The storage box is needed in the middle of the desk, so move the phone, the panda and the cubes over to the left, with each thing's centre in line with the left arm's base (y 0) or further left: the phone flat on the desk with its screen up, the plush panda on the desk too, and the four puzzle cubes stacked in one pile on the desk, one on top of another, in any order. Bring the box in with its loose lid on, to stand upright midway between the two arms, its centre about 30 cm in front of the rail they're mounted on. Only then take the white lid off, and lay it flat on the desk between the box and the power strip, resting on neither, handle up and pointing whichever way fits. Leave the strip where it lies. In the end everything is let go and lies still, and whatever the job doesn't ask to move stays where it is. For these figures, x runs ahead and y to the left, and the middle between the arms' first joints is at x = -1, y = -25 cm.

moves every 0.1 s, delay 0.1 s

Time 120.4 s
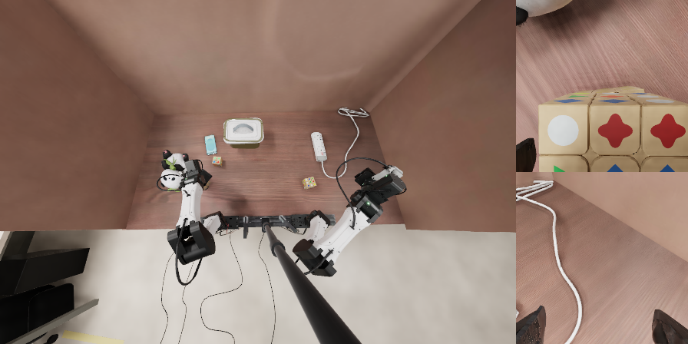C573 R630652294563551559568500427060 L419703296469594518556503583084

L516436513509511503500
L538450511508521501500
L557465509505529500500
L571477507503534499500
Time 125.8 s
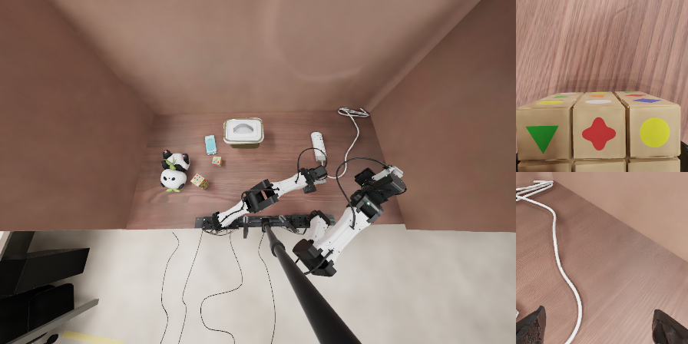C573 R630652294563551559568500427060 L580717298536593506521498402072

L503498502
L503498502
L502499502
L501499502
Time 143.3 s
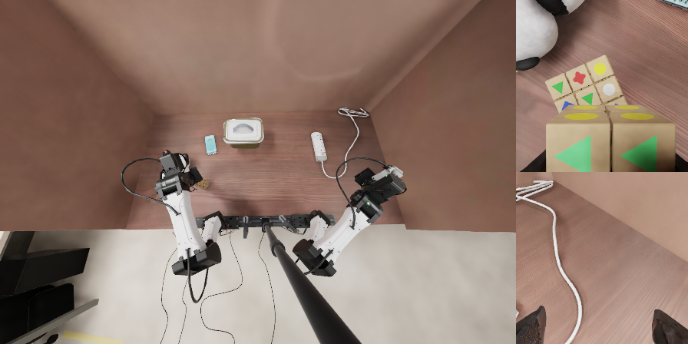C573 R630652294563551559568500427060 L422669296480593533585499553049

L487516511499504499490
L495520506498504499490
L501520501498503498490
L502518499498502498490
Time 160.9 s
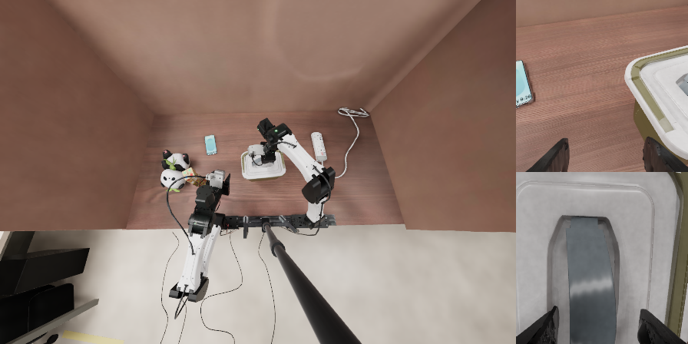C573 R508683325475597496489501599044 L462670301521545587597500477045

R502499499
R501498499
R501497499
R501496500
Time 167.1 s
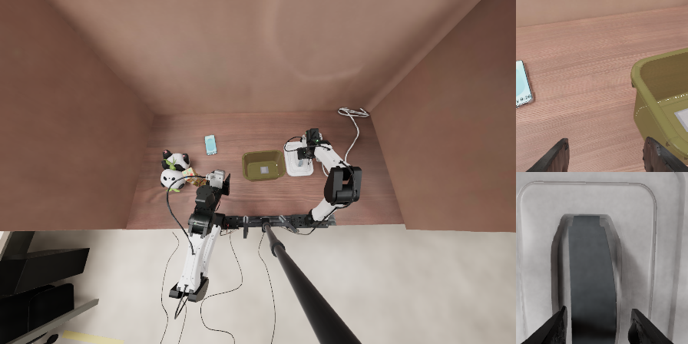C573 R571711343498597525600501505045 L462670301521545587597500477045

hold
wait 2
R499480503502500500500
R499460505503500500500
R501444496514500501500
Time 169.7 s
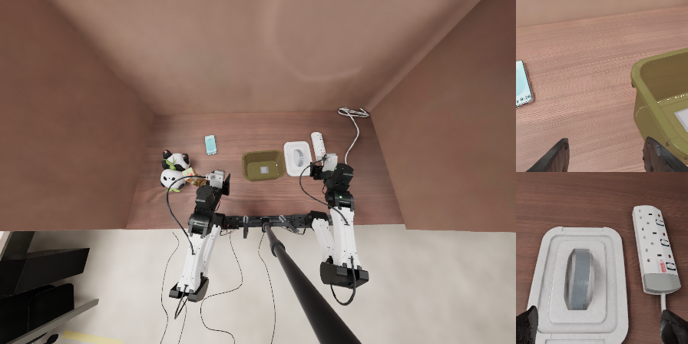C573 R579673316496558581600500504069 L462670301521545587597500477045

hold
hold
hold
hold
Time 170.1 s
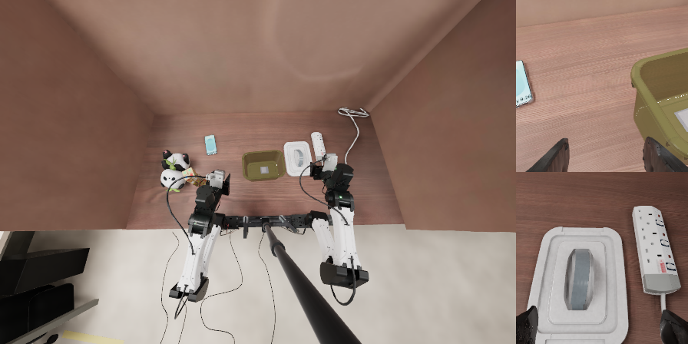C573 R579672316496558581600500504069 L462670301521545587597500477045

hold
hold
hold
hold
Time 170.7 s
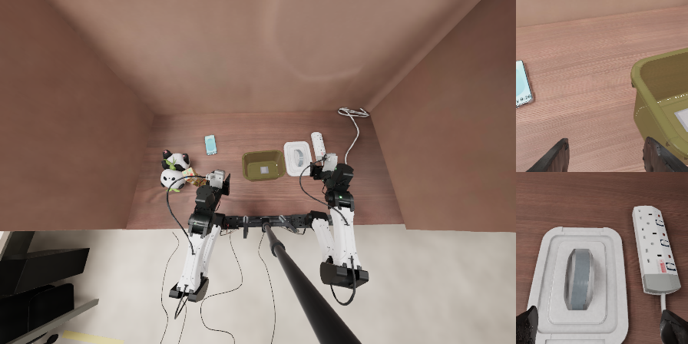C573 R579672316496558581600500504069 L462670301521545587597500477045

done
